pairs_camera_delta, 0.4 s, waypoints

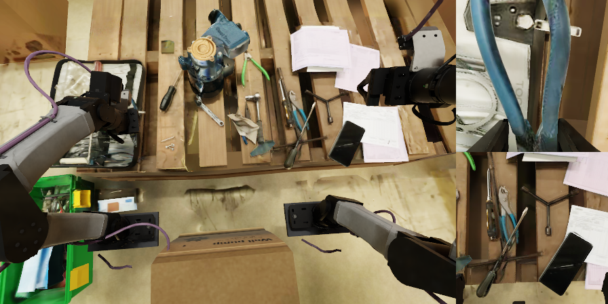R 335 -140 455, -3 -28 96, 100 -6 1, 90. L -315 -84 683, -10 0 99, 99 -11 10, 30. Camera 722, 3 -24 -97

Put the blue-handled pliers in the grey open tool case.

L: position x=-73 y=-116 z=+22 rotation rx=+4.7 ry=+6.3 rz=+14.6 grip=-30
